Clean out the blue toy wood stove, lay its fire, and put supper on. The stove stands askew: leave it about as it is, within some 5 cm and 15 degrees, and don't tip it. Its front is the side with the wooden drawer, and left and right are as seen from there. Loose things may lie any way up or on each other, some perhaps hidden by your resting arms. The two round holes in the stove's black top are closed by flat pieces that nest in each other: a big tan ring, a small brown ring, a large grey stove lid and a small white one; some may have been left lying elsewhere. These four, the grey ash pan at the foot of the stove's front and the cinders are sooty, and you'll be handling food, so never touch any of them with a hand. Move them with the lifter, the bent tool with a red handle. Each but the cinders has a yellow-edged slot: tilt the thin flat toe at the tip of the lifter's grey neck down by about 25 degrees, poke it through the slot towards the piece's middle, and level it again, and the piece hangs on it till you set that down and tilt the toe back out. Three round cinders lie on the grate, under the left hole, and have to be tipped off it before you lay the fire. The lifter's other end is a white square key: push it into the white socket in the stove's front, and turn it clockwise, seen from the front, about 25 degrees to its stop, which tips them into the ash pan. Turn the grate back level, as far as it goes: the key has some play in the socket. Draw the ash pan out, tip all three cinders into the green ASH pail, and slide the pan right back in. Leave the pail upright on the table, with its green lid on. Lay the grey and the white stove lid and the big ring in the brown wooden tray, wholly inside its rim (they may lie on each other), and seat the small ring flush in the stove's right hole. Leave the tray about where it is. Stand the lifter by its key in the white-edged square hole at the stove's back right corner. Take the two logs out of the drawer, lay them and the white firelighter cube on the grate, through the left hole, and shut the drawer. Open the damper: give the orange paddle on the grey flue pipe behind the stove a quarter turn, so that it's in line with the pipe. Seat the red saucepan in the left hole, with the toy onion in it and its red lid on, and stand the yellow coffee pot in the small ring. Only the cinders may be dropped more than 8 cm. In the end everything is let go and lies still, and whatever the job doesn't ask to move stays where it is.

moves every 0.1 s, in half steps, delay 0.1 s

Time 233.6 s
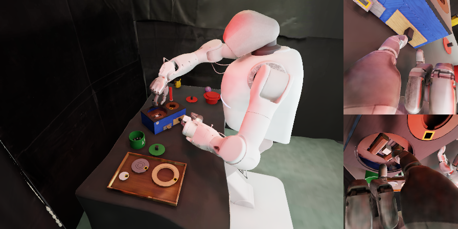C535 R483661510490598486577517561023e571596563 L523684493439518577578500562028e566636378

R547428565475496520500e577474584
R559418562475498522500e591476580
R567410554474498523500e601478575
R571406547473498525500e606480564
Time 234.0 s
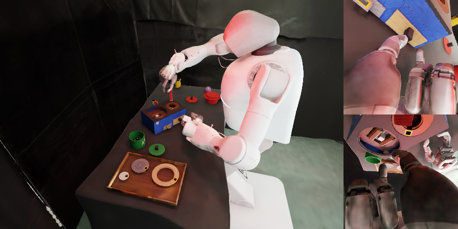C535 R495644522476591466571540558023e588591580 L523684493439518577578500562028e566636378

R576404538473500527500e611484553
R581406531475500528500e613488541
R578410524477500528500e608494529
R575416515477500527500e599498518
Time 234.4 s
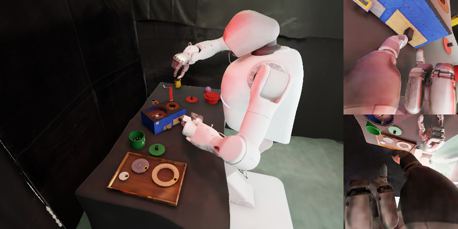C535 R512624529459576449559565548023e611588591 L523684493439518577578500562028e566636378

R567428508480502523500e585500509
R555442506486502519500e570502505
R541456504490500514500e550502501
R525474501493500508500e529500501
